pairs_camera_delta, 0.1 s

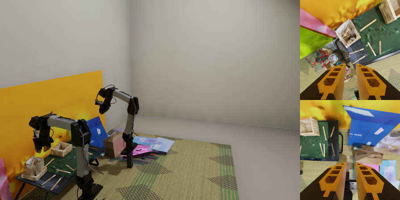R -431 119 1804, -43 83 35, 28 -25 93, 17. L -682 319 1264, -33 85 41, 68 -9 73, 21. Camera 855, 0 -97 -25

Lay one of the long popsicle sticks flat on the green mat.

R: position x=-6 y=+16 z=-17 rotation rx=+0.9 ry=+0.1 rz=-0.6 grip=-1 | L: position x=-13 y=+4 z=+26 rotation rx=-2.7 ry=+8.5 rz=+3.3 grip=-1
